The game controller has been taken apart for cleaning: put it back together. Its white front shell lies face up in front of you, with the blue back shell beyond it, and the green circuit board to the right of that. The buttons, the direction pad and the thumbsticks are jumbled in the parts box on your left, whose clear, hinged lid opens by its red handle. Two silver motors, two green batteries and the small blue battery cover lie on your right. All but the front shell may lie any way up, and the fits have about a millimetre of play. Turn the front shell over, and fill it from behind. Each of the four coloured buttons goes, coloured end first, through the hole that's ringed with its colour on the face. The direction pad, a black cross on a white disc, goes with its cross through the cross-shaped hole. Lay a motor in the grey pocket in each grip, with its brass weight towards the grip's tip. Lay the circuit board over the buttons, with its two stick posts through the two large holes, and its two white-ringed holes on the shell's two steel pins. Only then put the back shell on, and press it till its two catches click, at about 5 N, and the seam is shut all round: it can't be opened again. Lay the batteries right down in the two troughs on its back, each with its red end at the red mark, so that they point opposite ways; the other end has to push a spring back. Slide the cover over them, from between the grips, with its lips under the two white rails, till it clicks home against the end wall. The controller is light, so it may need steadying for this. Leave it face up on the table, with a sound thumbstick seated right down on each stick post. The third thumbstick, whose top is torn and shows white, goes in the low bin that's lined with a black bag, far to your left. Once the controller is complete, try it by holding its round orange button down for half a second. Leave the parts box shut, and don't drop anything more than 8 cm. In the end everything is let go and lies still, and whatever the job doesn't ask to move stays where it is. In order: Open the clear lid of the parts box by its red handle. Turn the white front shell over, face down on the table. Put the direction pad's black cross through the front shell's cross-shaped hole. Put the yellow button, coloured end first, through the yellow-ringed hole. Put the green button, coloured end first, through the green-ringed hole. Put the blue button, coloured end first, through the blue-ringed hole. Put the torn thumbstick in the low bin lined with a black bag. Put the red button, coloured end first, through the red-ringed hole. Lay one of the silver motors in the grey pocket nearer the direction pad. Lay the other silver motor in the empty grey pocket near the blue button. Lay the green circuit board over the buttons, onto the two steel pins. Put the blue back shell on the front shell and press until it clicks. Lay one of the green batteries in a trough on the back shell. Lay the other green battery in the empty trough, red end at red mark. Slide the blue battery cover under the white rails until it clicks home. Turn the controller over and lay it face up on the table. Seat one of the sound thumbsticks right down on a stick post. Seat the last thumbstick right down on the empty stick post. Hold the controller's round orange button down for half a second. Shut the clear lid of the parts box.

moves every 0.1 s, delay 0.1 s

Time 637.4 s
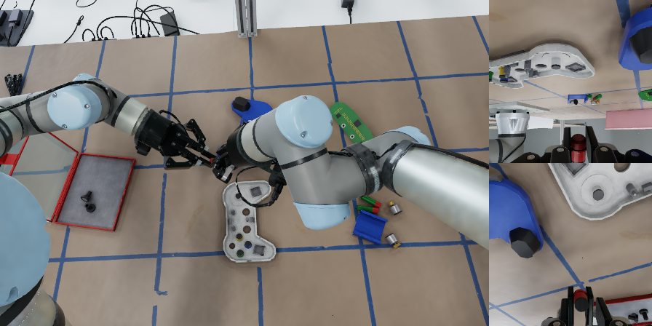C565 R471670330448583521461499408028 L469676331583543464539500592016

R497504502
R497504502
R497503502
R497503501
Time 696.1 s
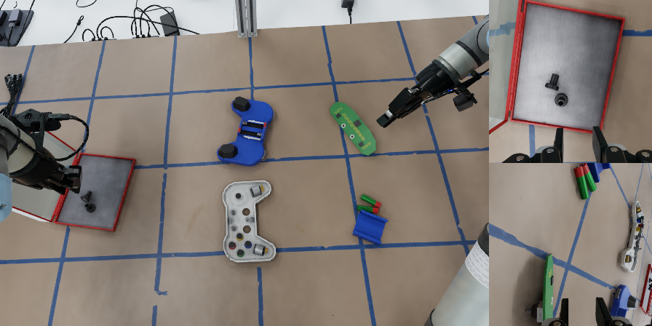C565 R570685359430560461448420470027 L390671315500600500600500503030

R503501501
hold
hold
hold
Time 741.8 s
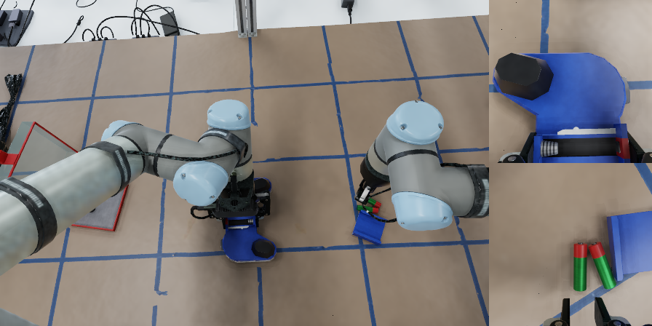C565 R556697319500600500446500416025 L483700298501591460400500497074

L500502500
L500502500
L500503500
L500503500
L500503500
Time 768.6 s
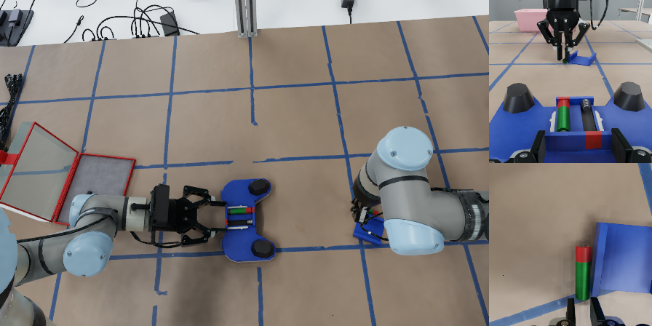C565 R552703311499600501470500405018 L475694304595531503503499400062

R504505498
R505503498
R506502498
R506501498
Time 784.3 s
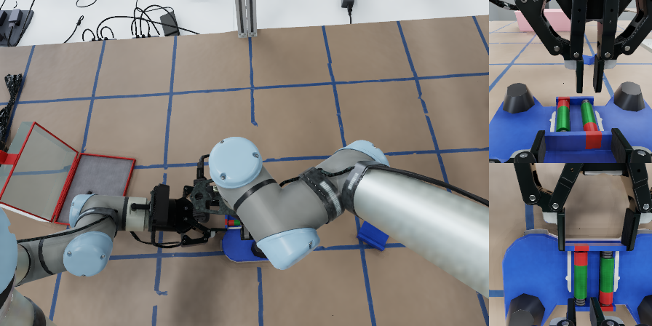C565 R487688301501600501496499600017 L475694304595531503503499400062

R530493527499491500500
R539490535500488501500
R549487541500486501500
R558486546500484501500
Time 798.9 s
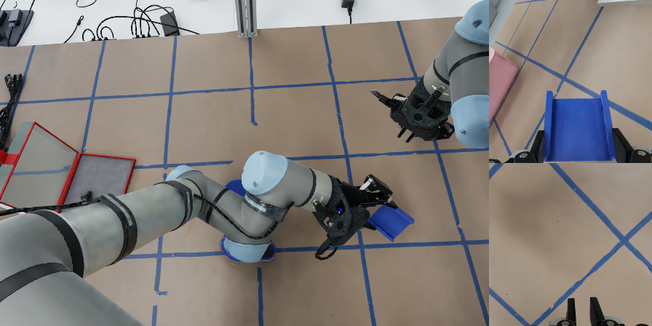C565 R575669340500600500427500568017 L560677297582557490446568450062

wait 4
L499501502501500500490
L495499508504501498490
L488496516510502496490
L480493526517504493490
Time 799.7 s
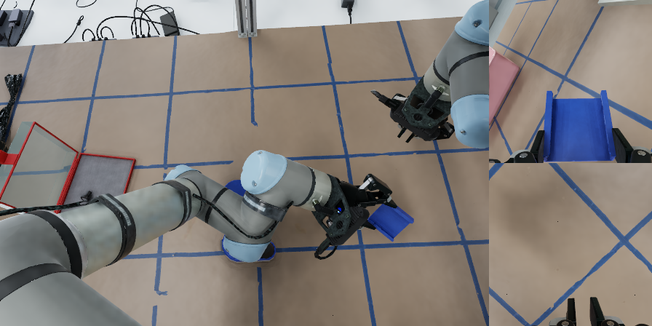C565 R575669340500600500427500568017 L560676298582557490446569451062

L470489535524506490490
L461486543531507489490
L452483549537508488490
L444481552543508488490
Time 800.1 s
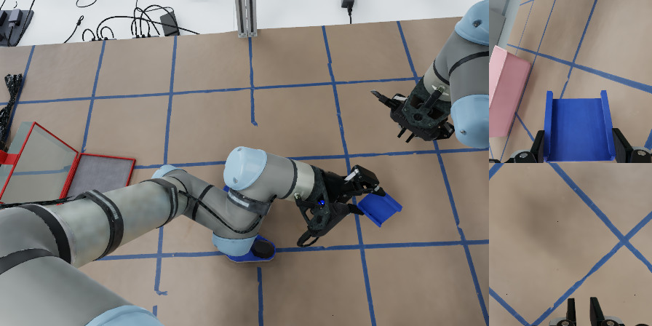C565 R575669340500600500427500568017 L553673306585552497450580467062

L437480553547508488490
L431478551551508490490
L427478548554508492490
L425478543556507494490
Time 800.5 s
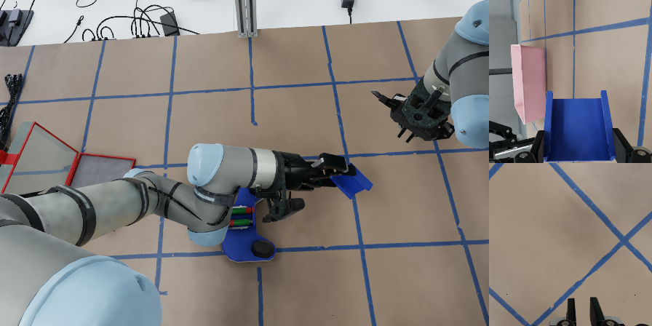C565 R575669340500600500427500568017 L539668318590542509458590503062

L425478538556506496490
L427479532554504498490
L432481526551503500490
L438483520546502502490
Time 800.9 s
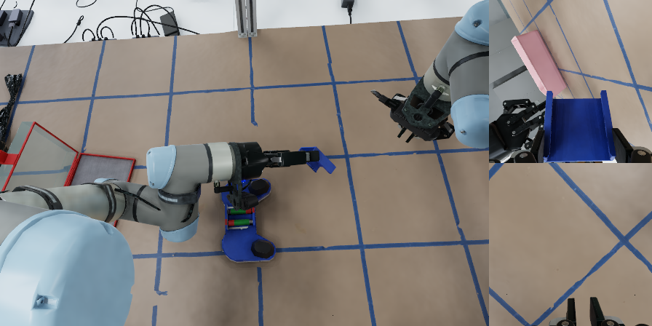C565 R575669340500600500427500568017 L521662328593531521462580546062

L447486514540501503490
L457489510533501503490
L468492506524501503490
L480496504516501502490
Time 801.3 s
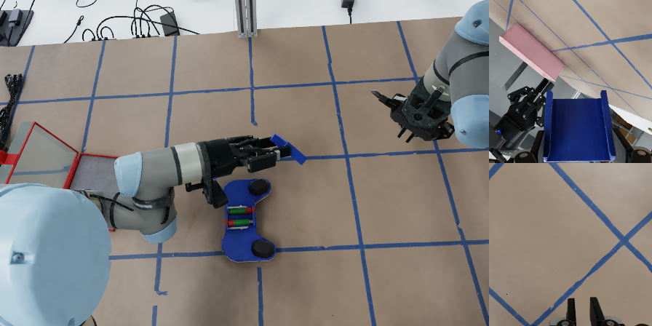C565 R575669340500600500427500568017 L508658332592524530462559571062

L488498502509500501490
L494499501505500500490
L497500500
hold
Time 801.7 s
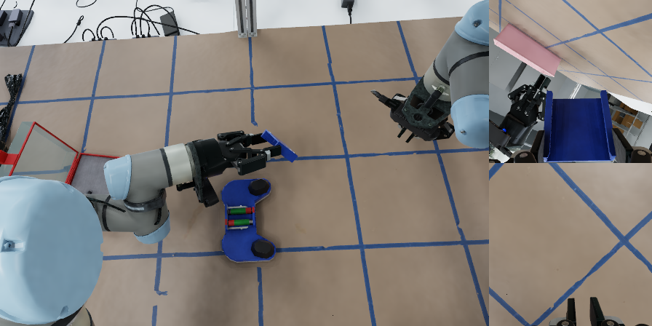C565 R575669340500600500427500568017 L504657333592522532461551577062

hold
hold
hold
hold
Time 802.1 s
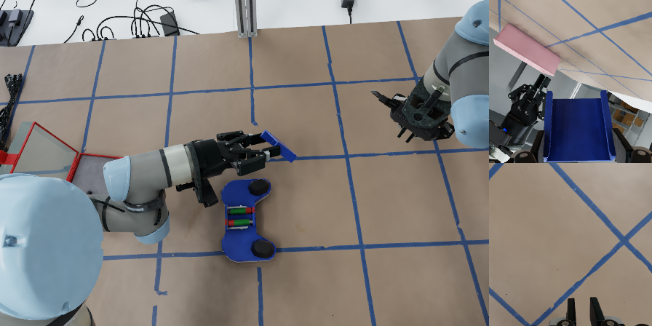C565 R575669340500600500427500568017 L503657333592522532461550577062

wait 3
R498501499499500501500
R491504497496501504500
R482509495492502508500
R470513492486503513500
R457516488481504518500
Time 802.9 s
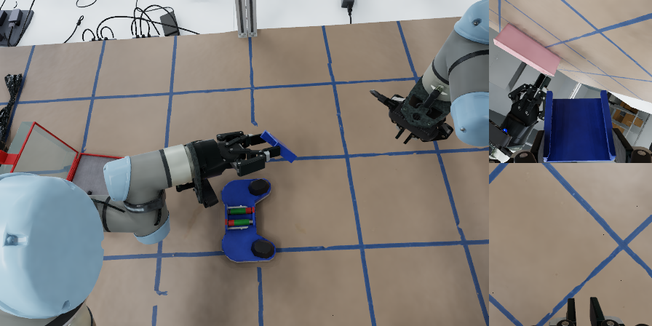C565 R573670340497600497427500569017 L503658333592522532461551577062

R445516484475506522500
R436513481470509526500
R428507479466512528500
R424499479462515530500
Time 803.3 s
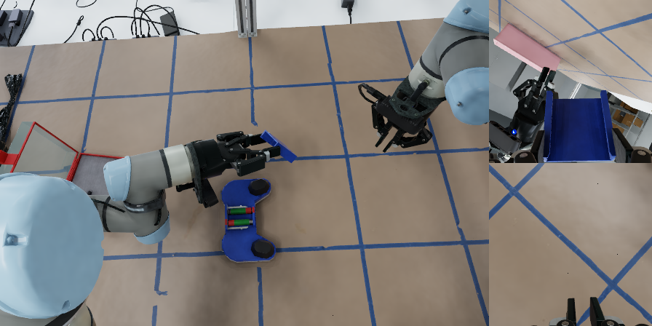C565 R561674336480596479430501572017 L503658333592522532461551577062

R421491481459518530500
R421482486457520529500
R424475493455522527500
R428470501455523524500
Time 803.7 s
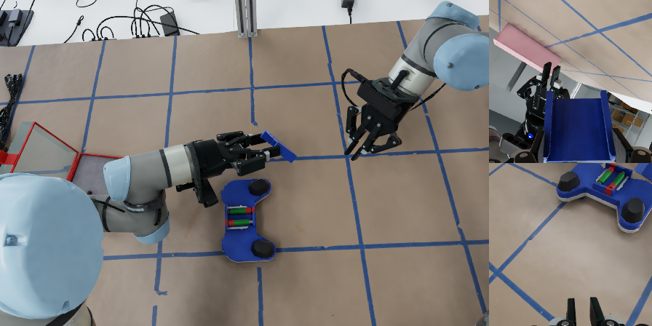C565 R543673331453576454439510579017 L503658333592522532461551577062

R434468508456523521500
R441468515458522518500
R449471519462521514500
R458475521466518511500
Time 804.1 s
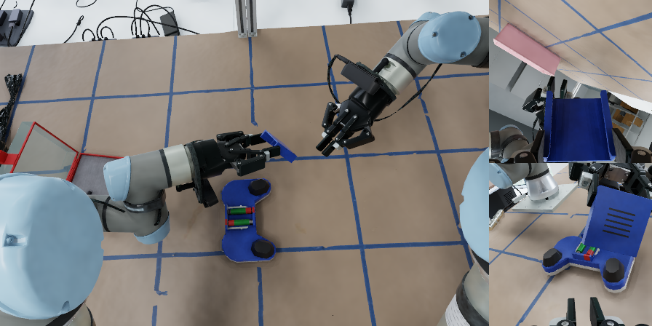C565 R526666332432546443451530582017 L503658333592522532461551577062

R467480520472515508500
R477486516480511506500
R485491511487507503500
R492495507493504502500
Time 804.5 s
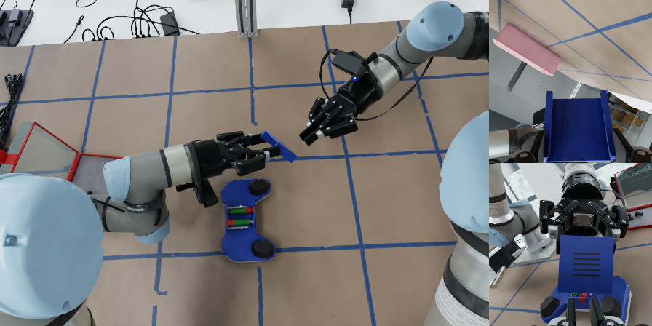C565 R518661336422526444459546578017 L503658333592522532461550577062

R496497504496502501500
R498499502
hold
hold
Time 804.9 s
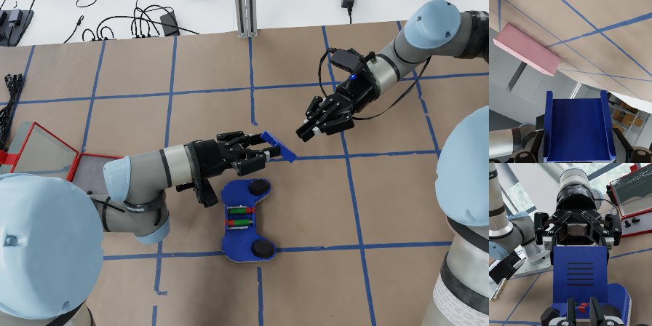C565 R516660337420522444460549577017 L503658333592522532461550577062

hold
hold
hold
hold
R496501498500500500540
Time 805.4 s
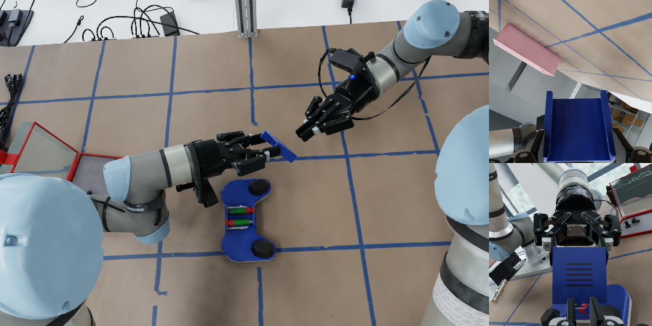C565 R516660337420522444460550577017 L503658333592522532461550577062

R493502495500500500540
R490502493500500500540
R488503492500500500540
R488501492501500499540
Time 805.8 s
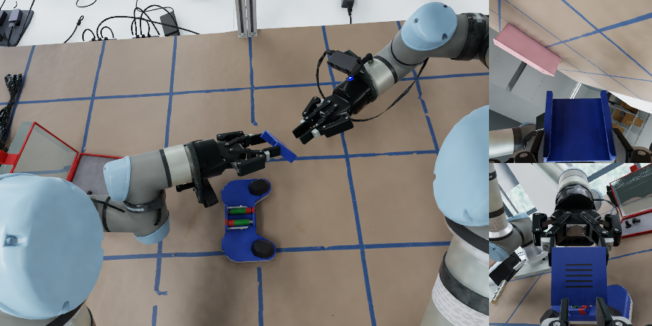C565 R515660337420522444460550577035 L503658333592522532461550577062

R488501492501500499533
R489501493501500499519
R490501493501500500520
R492501494500500500513
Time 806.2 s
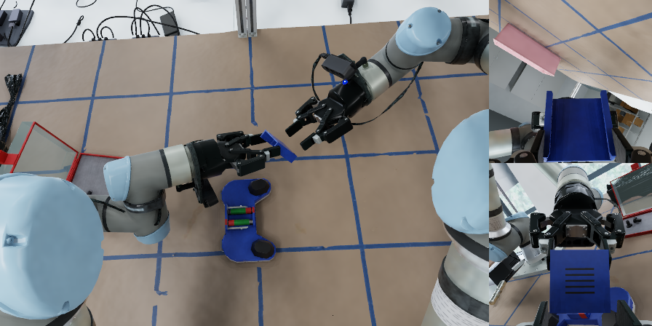C565 R512661335420522444461550577068 L503658333592522532461550577062

R492501495
R494500496
R495500496
R495500496
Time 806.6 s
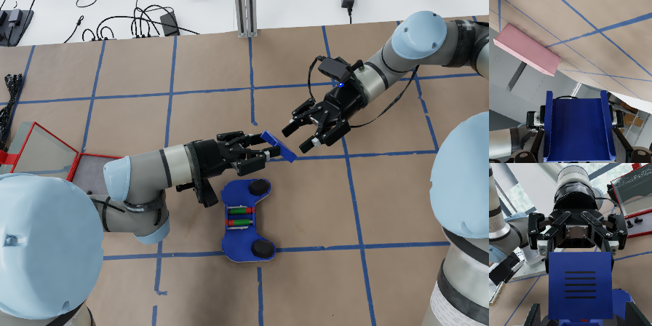C565 R510661334420522444460550577076 L503658333592522532461550577062

R495500496
R495500496
R496500497
R496500497
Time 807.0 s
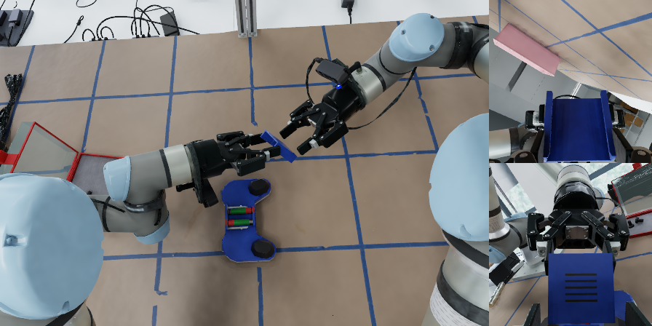C565 R509662333420522444460550577076 L503658333592522532461550577062

R497500497
R497500497
R497500497
R497500497
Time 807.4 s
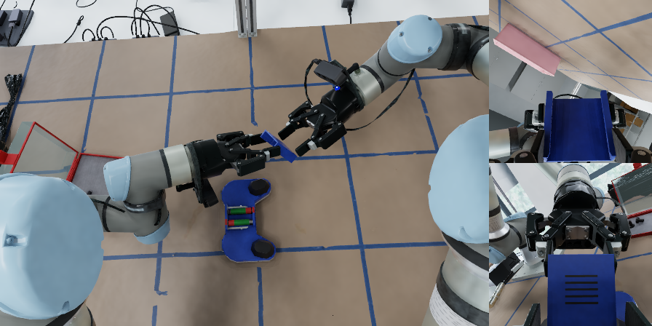C565 R508662332420522444460550577076 L503658333592522532461550577062

R497500498
R496500498
R496500498
R496500497
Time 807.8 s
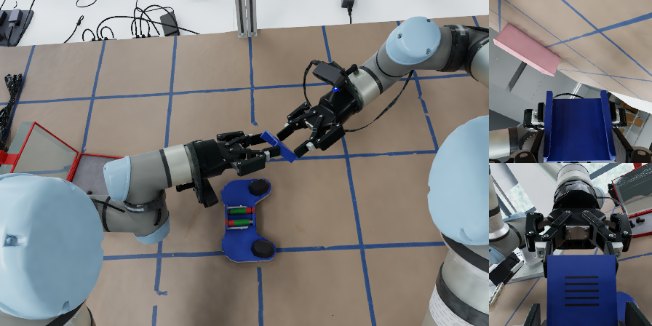C565 R507662332420522444460550577076 L503658333592522532461550577062

R497500497
R498500498
hold
hold
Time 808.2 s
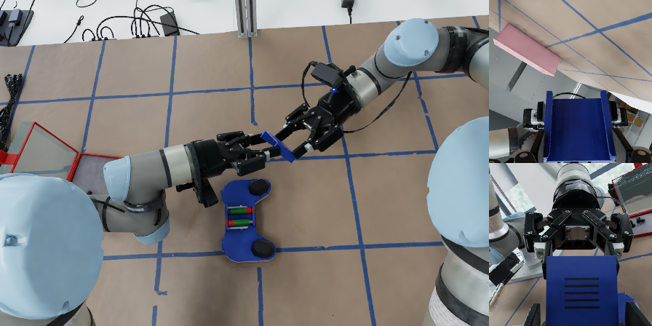C565 R506662331420522444460550577076 L503658333592522532461550577062

hold
hold
R500499500501500500460
R500499500501500500460
R500499500501500500460
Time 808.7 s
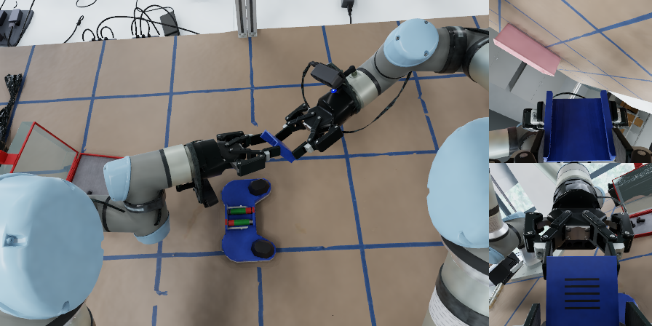C565 R506662331420522444460550577076 L503658333592522532461550577062

hold
R500500500500500500460
R500500500500500500460
R500500500500500500460
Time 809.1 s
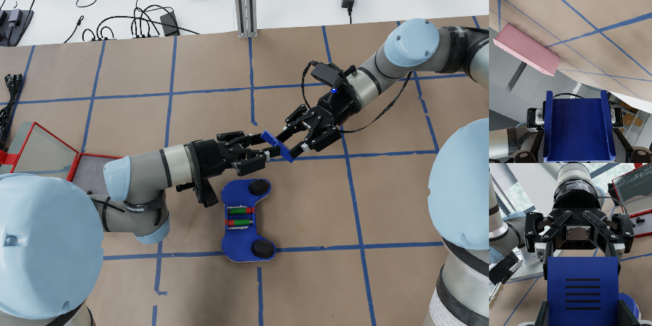C565 R506662331420523445460549577062 L503658333592522532461550577062

R500500500500500500460 L500500500500500500522
L500500500500500500522
L495499498500500500522
L490498497500500500522
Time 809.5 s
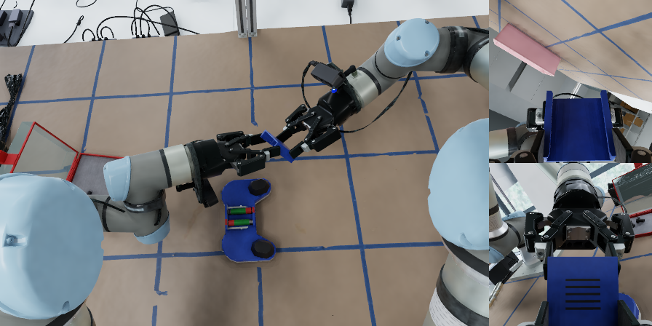C565 R506662331420523445461549577062 L503657333592522532461550577063

L486497495500500500519
L484496495
L484495495
L485496495
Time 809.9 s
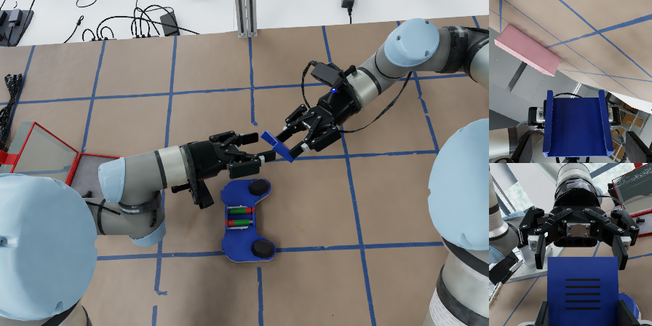C565 R506662331420523445461549577062 L501657332592522532461551577084

L486496495
L487496495
L488496496
L489497496
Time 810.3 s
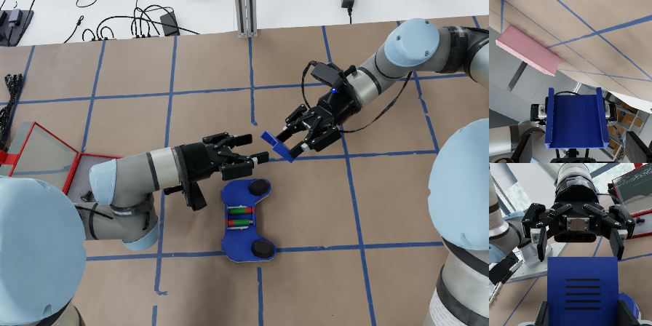C565 R506662331420523445461549577062 L498656331592522532461551577084

L490492497
L490487497
L490482497
L492483497
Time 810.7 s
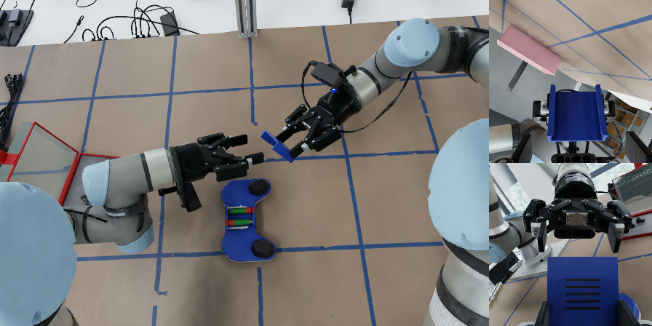C565 R506662331420523445461549577062 L495655330592522532461551577084

L494487498
L496492498
L498496499
L498498499
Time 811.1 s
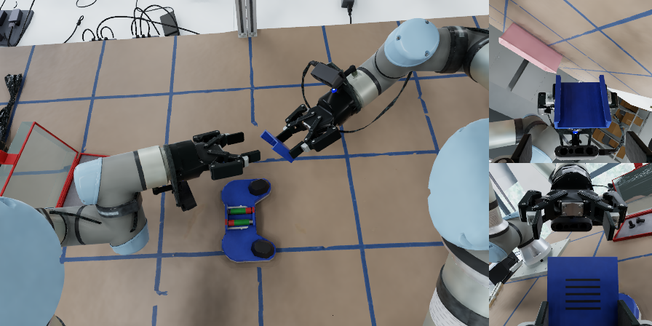C565 R506662331420523445461549577062 L494652329592522532461551577084

L499498500
hold
hold
hold
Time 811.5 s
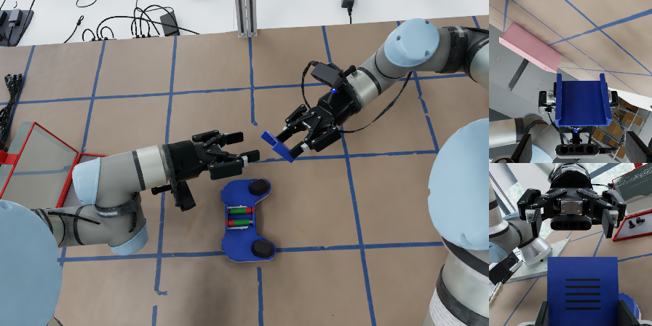C565 R506662331420523445460549577062 L493651329592522532461550577084

hold
L499502500498500500500
L497505501494499500500
L494510503488497499500
L490517505480496498500
L486524507471494496500
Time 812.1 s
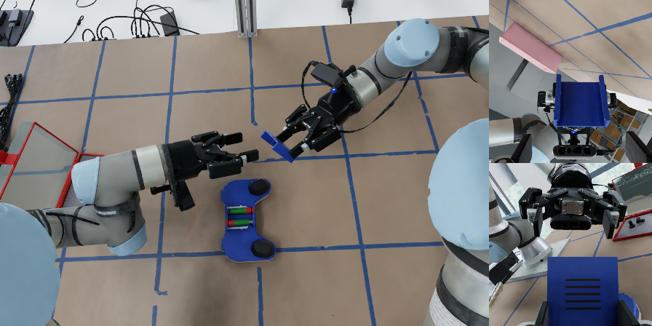C565 R506662331420523445460549577062 L493652330592523532461554575084

L482530507463492495500
L479536506455490494500
L476542503449488493500
L474546499443486492500
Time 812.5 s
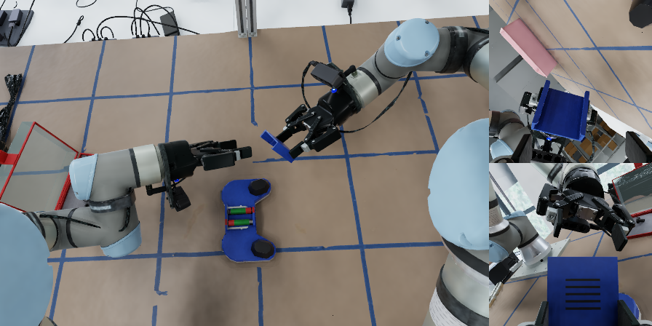C565 R506662331420523445460549577062 L489659331591528530460574554084

L472549494438485491500
L472550488435483490500
L472550482432483489500
L473549476430482489500
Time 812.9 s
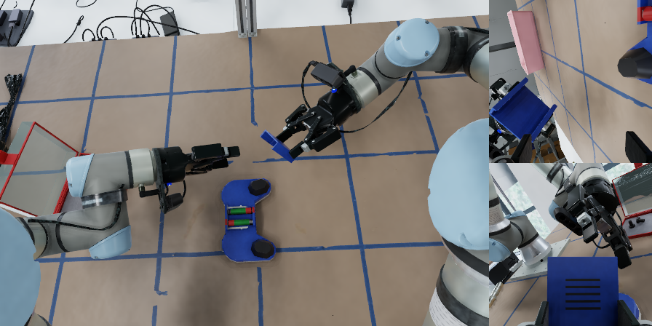C565 R506662331420523445460549577062 L482670330590535525463593506084

L475546470429482488500
L477542465429482488500
L480538461431482489500
L482532458433483489500
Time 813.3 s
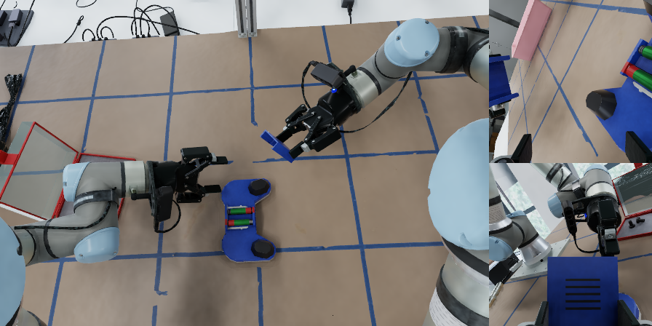C565 R506662331420523445460549577062 L476681324591538517475582448084

L485526457436485489500
L488520457440486490500
L491515459446488490500
L494510463452489491500
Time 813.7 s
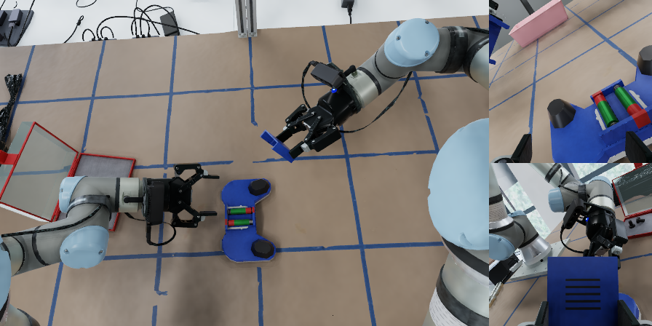C565 R506662331420523445460549577062 L472688314593536509491544411084

L495507468459491493500
L497504474467493494500
L498502481476495496500
L499501488485497497500
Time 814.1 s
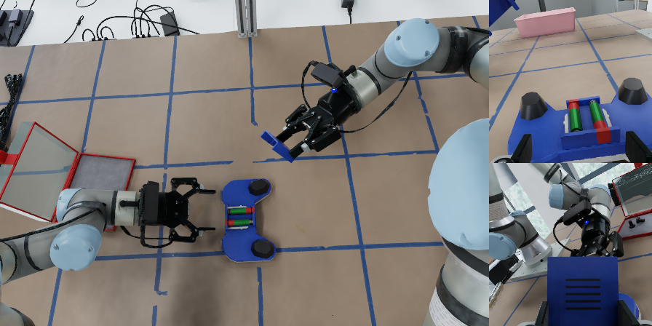C565 R506662331420523445460549577062 L471690306595532504501510401084

L499501493491498499500
L500501496495499499500
L500501498
hold
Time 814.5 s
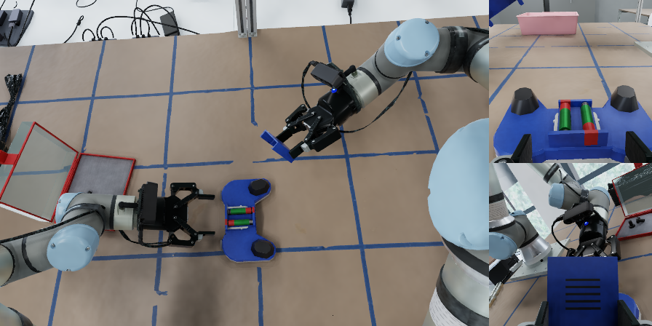C565 R506662331420523445460549577062 L471690304595531503503500400084

hold
hold
hold
L502502500500500500490
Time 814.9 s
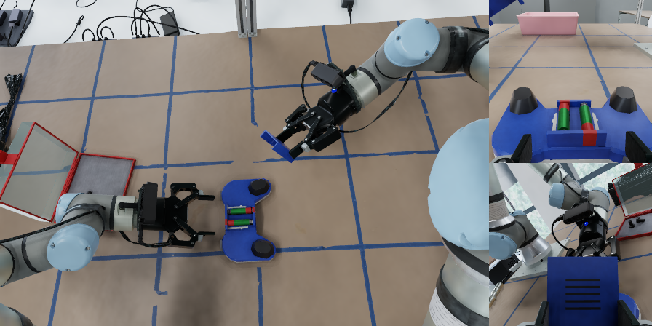C565 R506662331420523445460549577062 L471690303595530503503499400084

L503503500500500500490
L505504501501500500490
L506504500
L506503500
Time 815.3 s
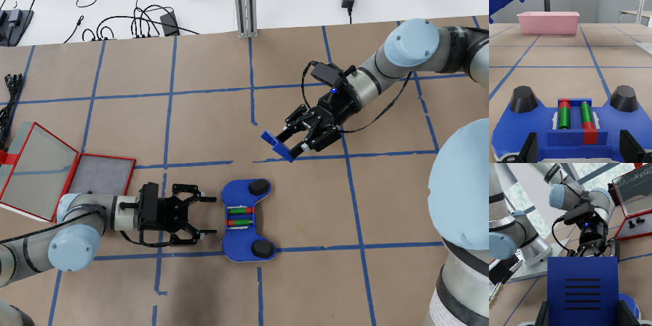C565 R506662331420523445460549577062 L471691304595530503503499400074

L506503500
L506503500
L505503500
L505503500
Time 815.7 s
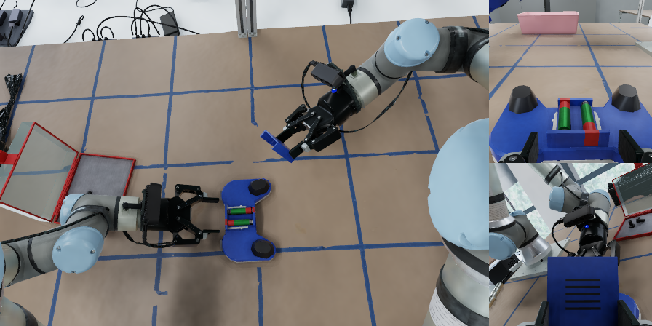C565 R506662331420523445460549577062 L472692304595530503503500400073

L505503499
L505503499
L504503499
L504503500
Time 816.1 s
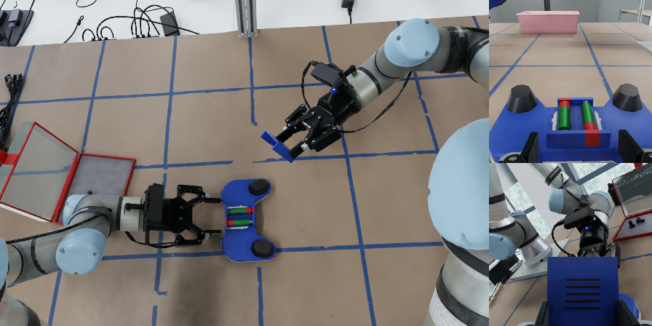C565 R506662331420523445460549577062 L473693304595530503503500400073

L504502500
L504502500
L504502500
L504502499
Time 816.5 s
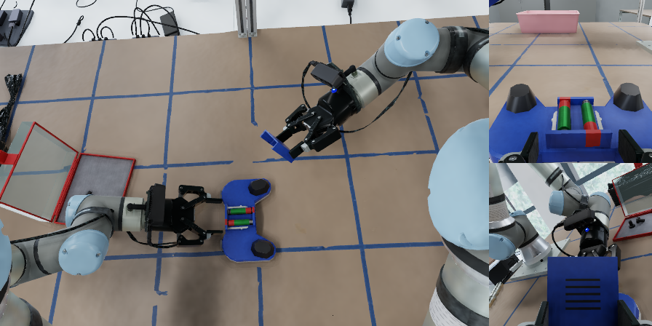C565 R506662331420523445460549577061 L474693304595530503503500400073

L504502499
L504502499
L504502500
L503502500
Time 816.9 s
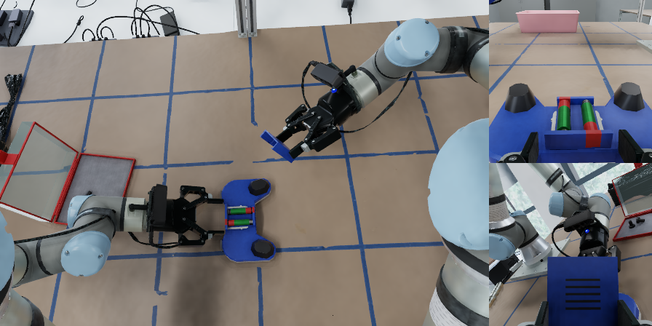C565 R506662331420523445460549577061 L475694304595530503503500400073

L502501500
hold
hold
hold
